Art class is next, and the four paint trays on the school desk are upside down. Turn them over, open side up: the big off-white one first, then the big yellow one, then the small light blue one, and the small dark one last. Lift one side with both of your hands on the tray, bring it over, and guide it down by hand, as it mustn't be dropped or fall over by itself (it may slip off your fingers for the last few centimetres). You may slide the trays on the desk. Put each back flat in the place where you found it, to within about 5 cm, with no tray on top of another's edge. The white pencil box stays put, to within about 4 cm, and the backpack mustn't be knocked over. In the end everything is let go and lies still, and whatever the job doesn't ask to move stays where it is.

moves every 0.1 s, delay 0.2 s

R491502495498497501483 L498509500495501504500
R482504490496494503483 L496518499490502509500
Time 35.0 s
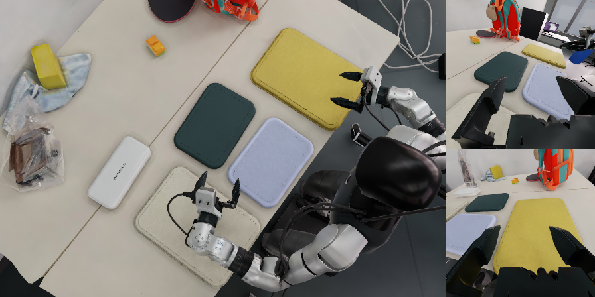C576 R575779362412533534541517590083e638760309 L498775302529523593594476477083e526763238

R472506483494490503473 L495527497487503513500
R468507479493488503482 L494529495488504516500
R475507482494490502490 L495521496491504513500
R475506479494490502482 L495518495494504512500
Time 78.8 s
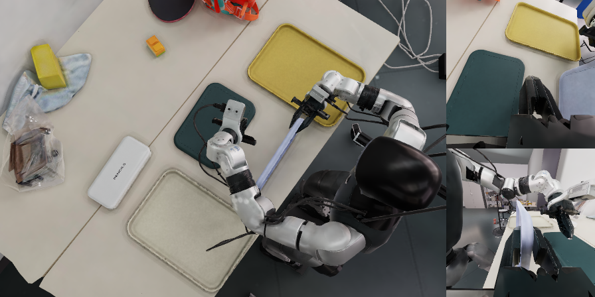C576 R544766327438489422421503562015e611766343 L513781341541565564591477465000e517747273

R488503509487502482490 L494486503506498499500
R489505510487502483490 L496490502504498500500
R490507509487502483490 L497490503504499500500
R491509509487502483490 L498491502504500500500
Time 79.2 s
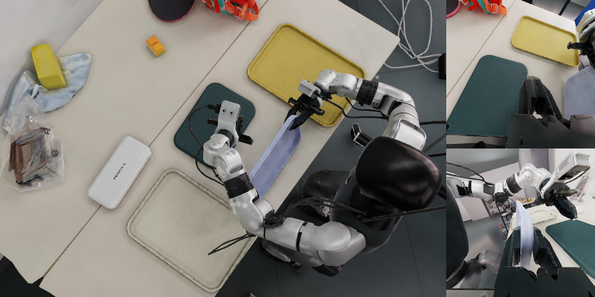C576 R540767329435491425426527561015e610764346 L511778341540561569592477467000e516747272

R491509509487502483490 L498492502504500500500
R491511509487501483490 L499492502504500500500
R492512508487501482490 L499493502503500500500
R493514507488501482490 L499493502
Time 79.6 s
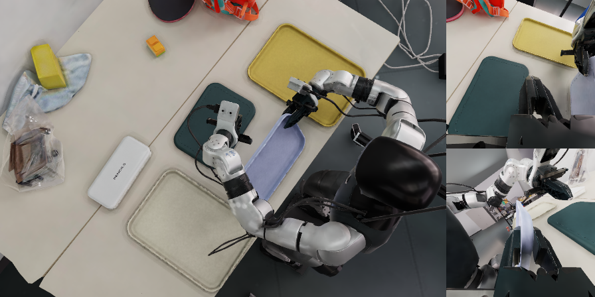C576 R537771332432494427436554555015e607763347 L510777342538560570592479468000e516747272

R494515506488502482490 L499494501
R494515505489502482490 L499494501
R493515505489502481490 L499493501
R493513504490502481490 L499494502
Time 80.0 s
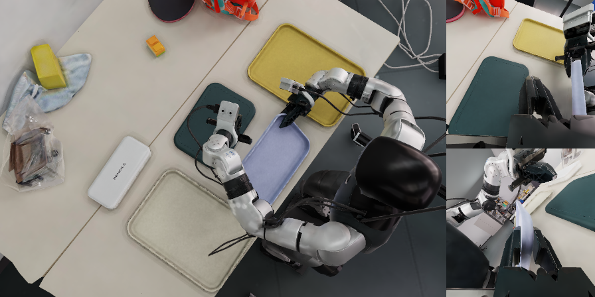C576 R535777334431500428452575546015e603762349 L510777342538560571592479468000e516747271

R493512504491502481490 L500494502
R495505503495501488490 L500494502
R495503503496501488490 L500493502503500499500
R494503503496502487490 L500494502
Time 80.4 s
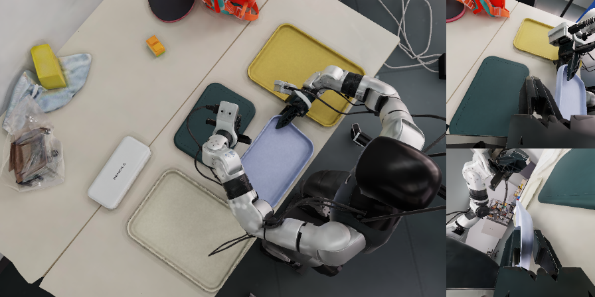C576 R533783334430508429470587538015e600761349 L510777342538560571592479468000e516747271

R494502504496502488490 L500494502
R494502503496502487490 L500494501
R494502503496501485490 L500494501
R494501503497501488490 L500494501
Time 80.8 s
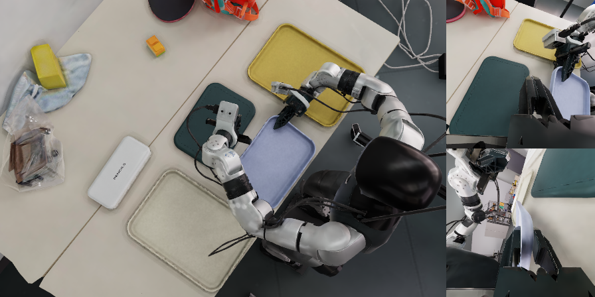C576 R532786335432517429488593534015e597760350 L510777342538560571592479468000e516747271

R496501503498501488490 L500494502
R497502502498501487490 L500494502
R497500502499501491490 L500495501
R497498502499501496490 L500496501
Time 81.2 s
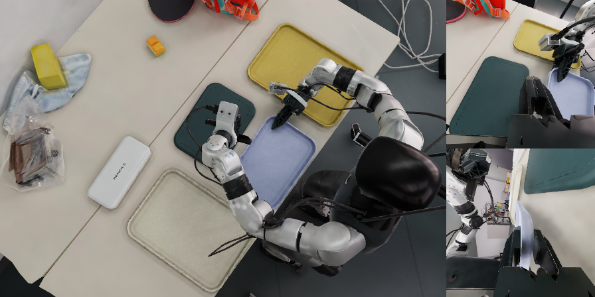C576 R531788335435526429504595531015e593759351 L510776342538559571592479468000e516747271

R497496502 L500496501
R496495503 L501496501
R496495503 L501496501
R496495503 L500496501
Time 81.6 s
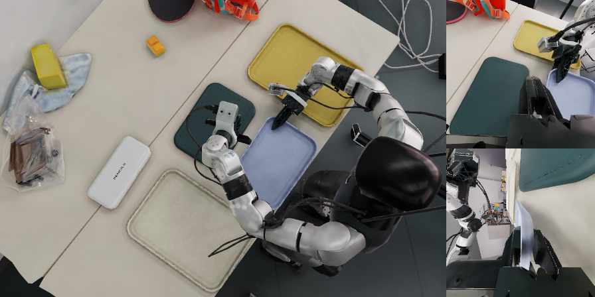C576 R532789335437530428511595530015e592758351 L510776342538559571592479468000e516747271

R495494502 L499496501
R495494502 L499497501
R495494503 L500497501
R495494502 L500496501
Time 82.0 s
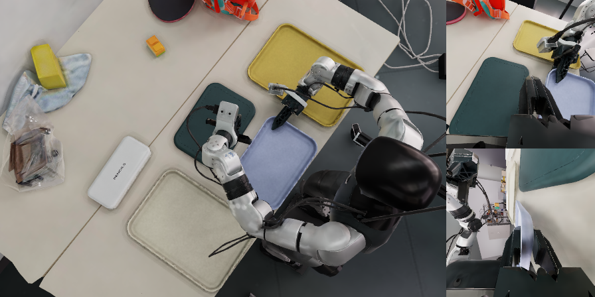C576 R532789335437530428511595530015e592758351 L510776342538559571592479468000e516747271

R496495502 L500496501
R495494502 L500496501
R495494502 L500496501
R495494503 L500496501
R495494503 L500496501
R496494503 L500496501
R495494502 L500497501
R495494502 L500498501
R495494502
R495494502
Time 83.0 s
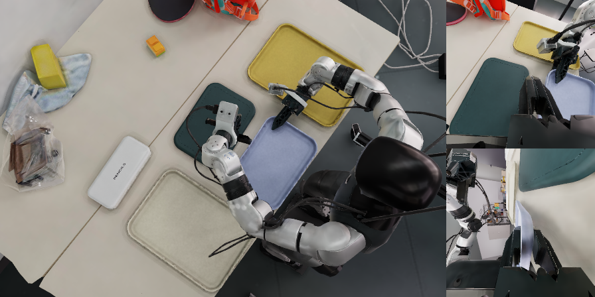C576 R532789335437530429512595529015e592758351 L510776342538558572592479468000e516747271

R495494502
R496495502
R497496501
R497496501
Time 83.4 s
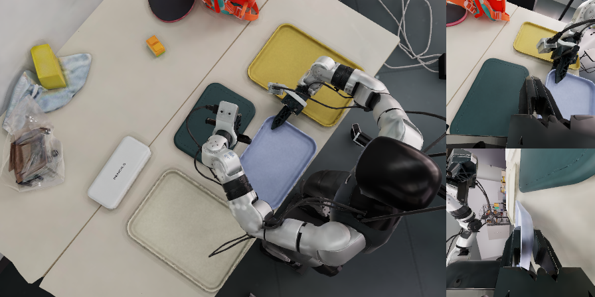C576 R531789336437530429511595530015e592758351 L510775342538558572592479468000e516747271

R498496501
R500503498504497496514 L497502498500498500500
R502509494508493490513 L494504495499497499500
R504514493513490487523 L491506492499496499500
R505517494516489488514 L490508490499495498500
R506516498517490491513 L489509488500494498500
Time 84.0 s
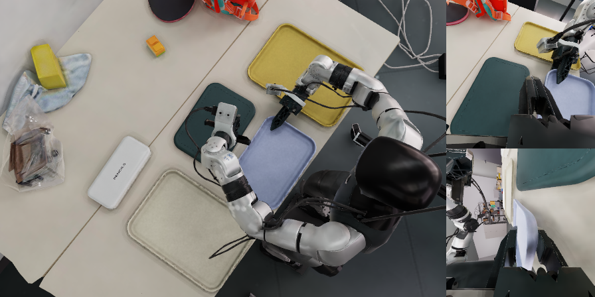C576 R531790335441537428515592536028e590757352 L509776341537557573593478469000e516748270

R505514500517490493507 L489508488500494498500
R507510505515492495500 L488507488500494499500
R509507509514493496500 L488508488500494499500
R514505515511496496500 L488509487500494499500
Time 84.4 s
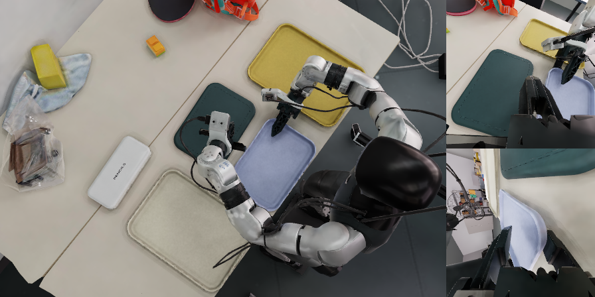C576 R532794333453554430519584552044e587756352 L505779337534557575594476476000e516750267

R517503519509498496500e508485509 L488508487501494499500
R519500522505501496500e512484510 L487508487501494500500
R520497521502503497500 L487508486501493500500
R519494519501504499500 L487508486500493500500
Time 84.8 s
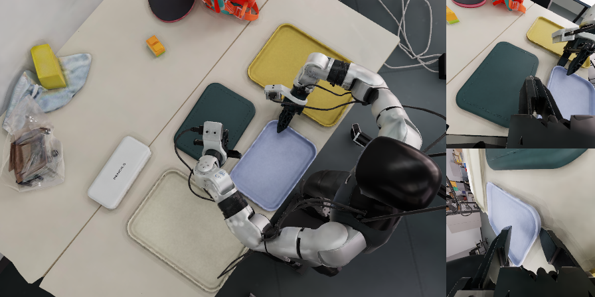C576 R538797338461567436521574564044e589752354 L500782332529557577595474484000e516752262

R519491521501504500500 L488507486500493500500
R515486518500504501500 L488508487499494501500
R512483517500504503500 L487508486499494501500
R501484516504502507500 L487508486499493502500
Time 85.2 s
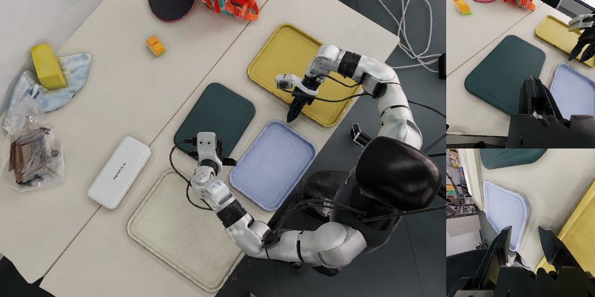C576 R545794345459568439524573564044e595748356 L496785327522557579596474492000e516754258

R490484516507501512500 L486509484499492502500
R476488514510501517510 L488509485499493502500
R470491516513501518510 L488508486499493502500
R464495514515503518515 L487509486498493502500
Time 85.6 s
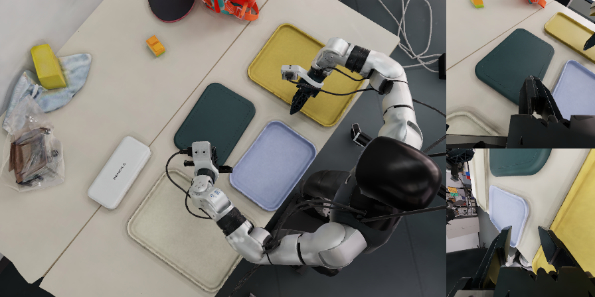C576 R546789349454566441521573565044e598745357 L492788323515558580597475499000e517755255

R461497513516503518510 L487509485498493502500
R459499512516506518515 L487510485497493502500
R458500512516507518511 L487512484496492503500
R459502511517509516516 L488514486496492503500
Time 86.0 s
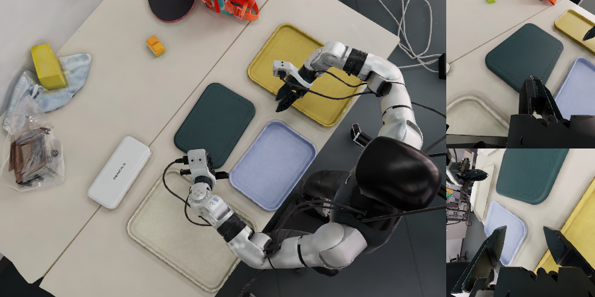C576 R533788352438562452506564576064e597748356 L487791318507560580597477508000e517756252

R460502512517511515511 L488515486496493503500
R474501510512508510506 L492510490497495502500
R478503510511510508500 L493514491496495502500
R481507510511511506500 L495517491495495502500
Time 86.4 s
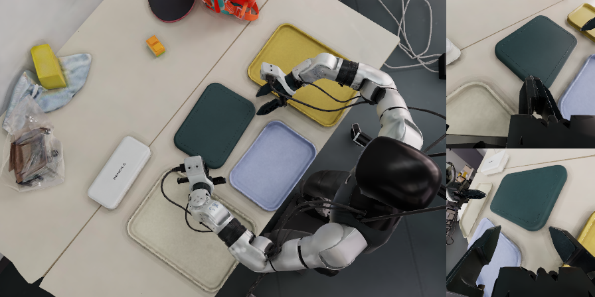C576 R520790353424557468504553585081e594754354 L484795314499562578597480517000e518757250

R482507506510510505500 L496516492495496502500
R489507508508508503500 L498516494495497501500
R495509506506507501500 L500515495495497501500
R499510505504506499500 L502516495495498500500
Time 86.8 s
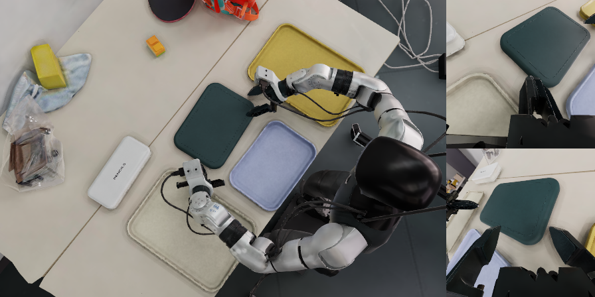C576 R514793354418555482510545589081e593758351 L482799312495565576596482522000e519758250

R499509504504505499500 L503515495496499500500
R499507504504504499500 L503513497496499500500
R499507503504504500500 L502513496496499500500
R500508503504504499500 L503513496496499500500
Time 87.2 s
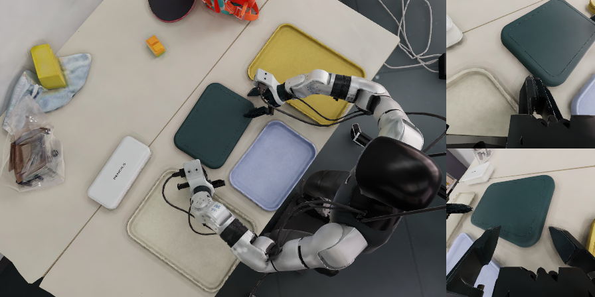C576 R513796354418556489516542589081e593761350 L482802311492567574595483525000e520759250

R501510502503504498500 L503514495496499500500
R502510501502503498500 L503511496496499500500
R504509501501501497500 L502508497497500500500
R505509501501500497500 L502507496497500500500
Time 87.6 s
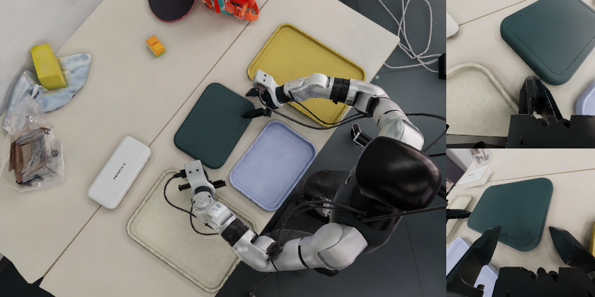C576 R512797355416554493519540590081e593762348 L482804311491568573595483527000e520760250

R505509501501500496500 L502507496497500500500
R505509502501501496500 L502507496497500500500
R506509501501501496500 L502507496497500500500
R505509501501500496500 L502507496497500500500
R505509501501500496500 L502507496
R505509501501500497500 L502507496
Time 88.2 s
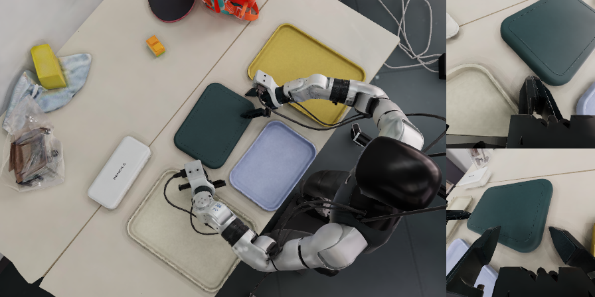C576 R512797355416554494519540590081e593762348 L482804311491568572595484527000e520760251

R505509501501500497500 L502506496
R506509501501500496500 L502506496
R502509498502504498500 L505506500
R499509494503508499500 L507506504500500499500
R495507487503507501500 L511505510502502498500
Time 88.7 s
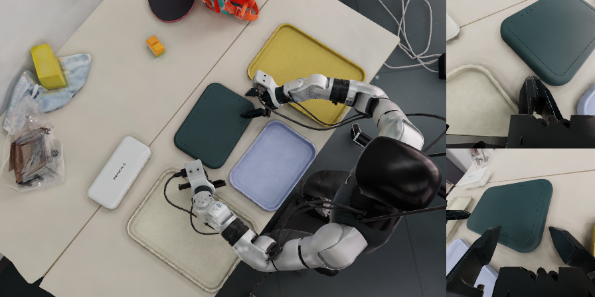C576 R512797355416554495520540590081e593763348 L482804311490568572595485527000e520760251

R494507482503505501500 L515503513503504497500
R494505478502502502500 L519501515504505496500
R493504472501499503500 L523498520506507495500
R493495475503498505500 L523496520507507496500
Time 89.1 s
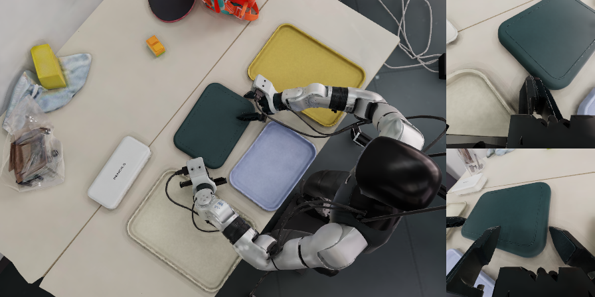C576 R510797354414552505528537589081e593766345 L482804313489567573595486527000e521761251

R491486478506498507500 L522495520507507496500
R493479480509497508500 L523495521507507496500
R492472483511497510500 L524496522507508496500
R494466485515496510500 L525496524507508496500
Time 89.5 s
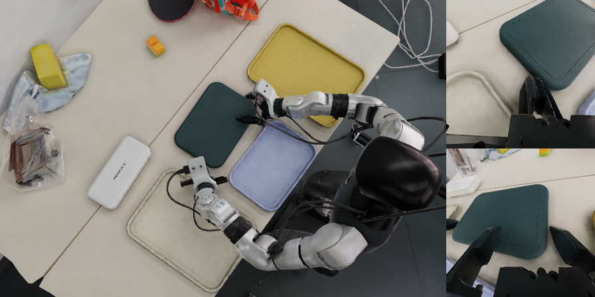C576 R510797354415549518535529589083e594768343 L482804314488567573596488527000e521762251

R495464487517496510500 L526496526507508496500
R496462486519495509500 L526495526507508496500
R495462485520495508500 L525494525506507496500
R494461481520494508500 L524493524506507497500
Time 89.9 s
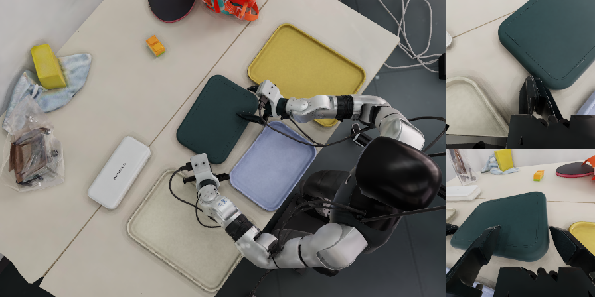C576 R511788355413538530537513592083e596768343 L484804317488565575596488526000e522762252

R492461480520494507500 L523492524506507497500
R490461477520494507500 L522492523506507497500
R489464476520494506500 L521493523506506497500
R488468474519495506500 L519493522505506498500
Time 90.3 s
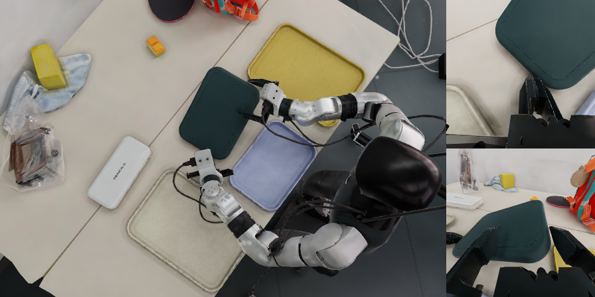C576 R510776354410524537537495593083e596766345 L487804320489565576596487525000e523763253

R487471474518496506500e483502495 L518494522505505498500
R487474475517497505486 L517495520505505499500
R487476478517498504486 L516495520505504499500
R488481480515498503481 L516495518504504499500
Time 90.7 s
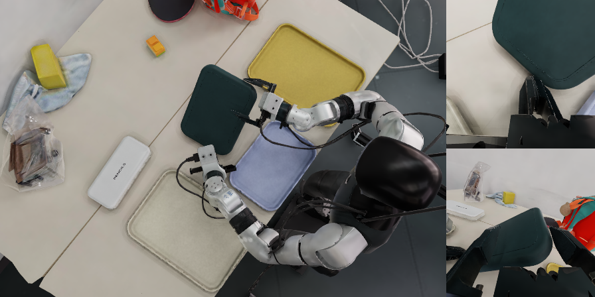C576 R506762349408506540537477590083e591765346 L489804323490564576596487524000e523764255

R488485481512499504487 L515496517504504498500
R488488482509499504485 L513496514503503498500
R488490482507499504490 L511497512503502499500
R493484491503502508493 L502497505502500500500
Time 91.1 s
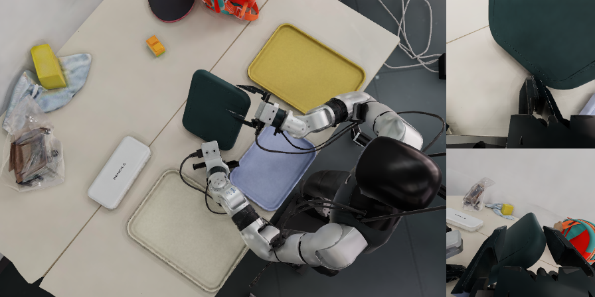C576 R502752343408492539540465585062e585764345 L491804326490562578596487523000e524765257

R496481498500505511500 L496497500501498502500
R497486498495504512500 L496497499502498501500
R496489496493503511500 L496498499503497500500
R496493495490502511500 L495495496504497500500
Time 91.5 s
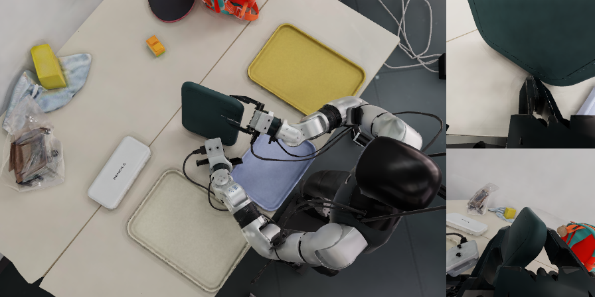C576 R499751337408488538540466585051e580765342 L494804329492561579597485521000e525766258

R497497496489502509500 L493493494505497500500
R496499495488501509494 L492490491506497500500
R496500493488501509494 L490487490507497500500
R496501493488501509490 L488483488508497500500
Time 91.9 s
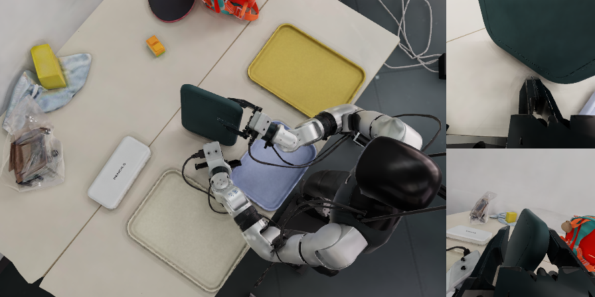C576 R497750335411484542544483588050e578768337 L492804327488559580596485525000e526766256

R497500495489502508492 L487480487509498501500
R498499497491502507489 L486479484509498502500
R498499497492502507493 L486479483509498502500
R499498498494503506490 L487478483509498502500
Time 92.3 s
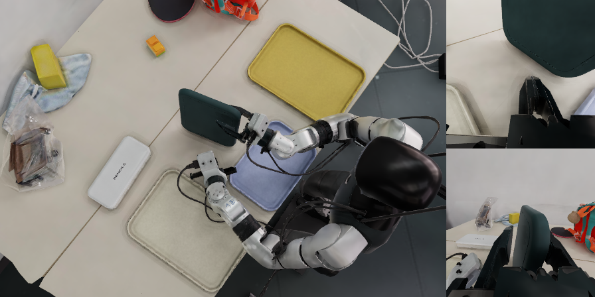C576 R495751333412484545546500589038e576770332 L487801321484555582594484529000e526767251

R499496499496504506493 L487477482509497503500
R501495501500505504469 L487477481509498503500
R502495501502506502472 L487477480508498504500
R499492496506504499486 L487479480507498504500
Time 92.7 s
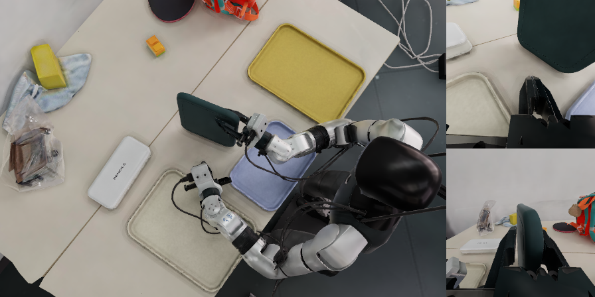C576 R494752333415484549548511587021e575771328 L483797314480549585594484532000e527766245

R495489489510501498489 L488480481506498505500
R493488485515499496489 L489480482506499505500
R492487483518498494489 L490481483505499505500
R491492484520498491490 L491482485505499505500
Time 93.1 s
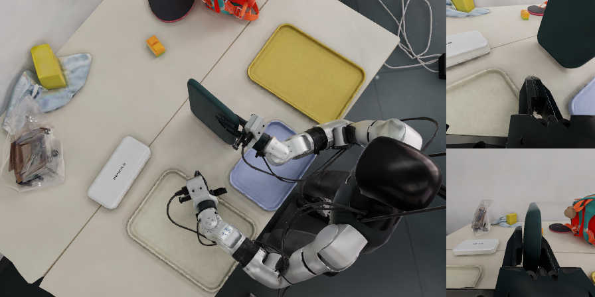C576 R494751333416484553552506585012e574770328 L479793307476545586593486534000e528765240

R491497486520499490490e492494498 L492483487504499504500
R492502487521499490490e493496497 L493486491503499503500
R491505488521499490490 L494488494502499503500
R492506490522500490490 L496491497502500502500
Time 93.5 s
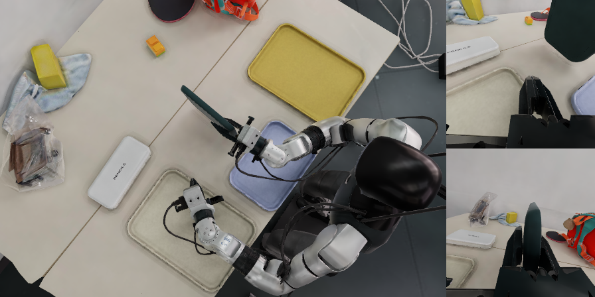C576 R490751328413485547549481585012e570767329 L476790301472541587593489535000e528764236

R492509489522500490490 L496491497502500502500
R492512490522499489490 L496492498
R492514490521499489490 L496492497
R493516492521499489490 L496493497502499502500
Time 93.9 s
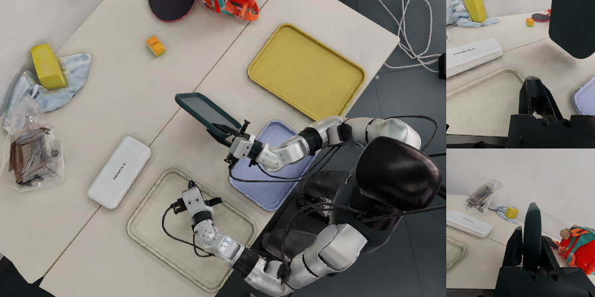C576 R488756325410488543543455578012e568766328 L475789300471541587593490535000e528763236

R493518493521500490490 L496492498502499502500
R493520493521499489490 L496492498
R493522493521499489490 L497492498
R494523494520498487490 L496492498
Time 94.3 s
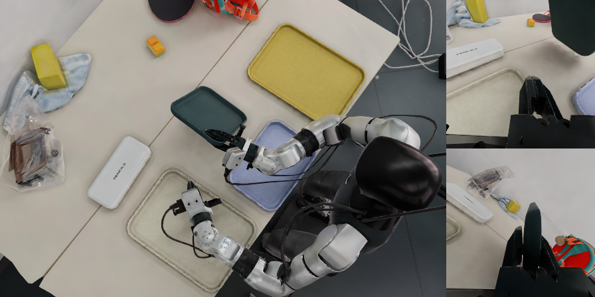C576 R485765323408494540533433567012e566764328 L475788299471541587593490536000e528763235

R494523494519497487490 L496492498
R494522495518497486490 L496493498502499502500
R493522495517497485490 L496492498
R494520495516497485490 L496491498502499502500
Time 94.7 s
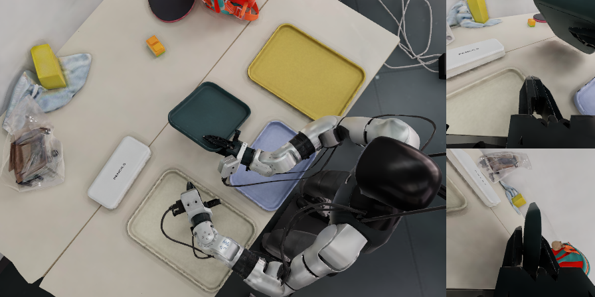C576 R484776322407503537518417552012e564762326 L474788299470541586593491537000e528763235

R495517496515497486490 L497492498
R497511497512498490490 L497493498
R497508497510498492490 L497494498
R497506497508498492490 L497493498
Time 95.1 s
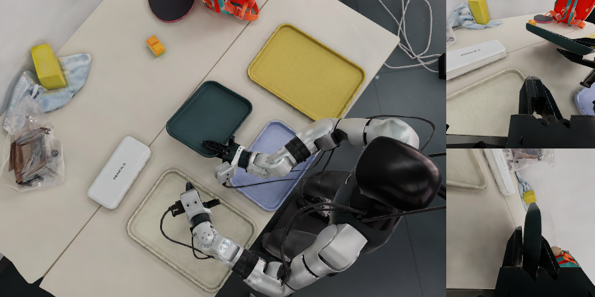C576 R483784321408515536501409541012e562761324 L474788298469540586593491537000e528763235

R497504496508497493490 L497493498
R497502497507497494490 L497493498
R497501497506497496490 L497493498501500502500
R496501497506498494490 L497493498
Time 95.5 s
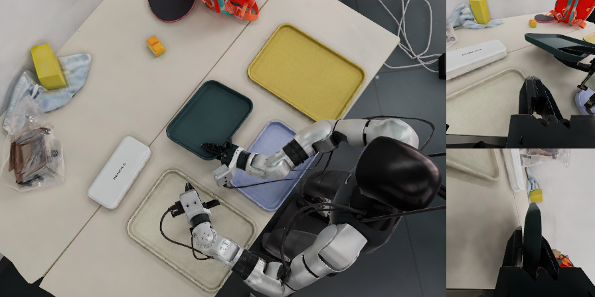C576 R483789321410525536488407534011e560759322 L473787298469541586592491537000e528763235

R496502497505498492490 L497493498
R496502498505498492490 L497493498
R497499500504498495490 L498494499
R497497500504498499490 L498494499
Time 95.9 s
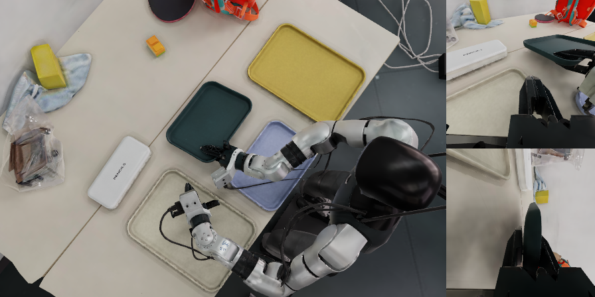C576 R483792320412533535478408531011e559758321 L473787298469541586592492537000e528763235

R497494498503498501490 L498494499
R497493499503499502490 L498494499
R497493499503499502490 L498494499
R497493500503499502490 L498495499
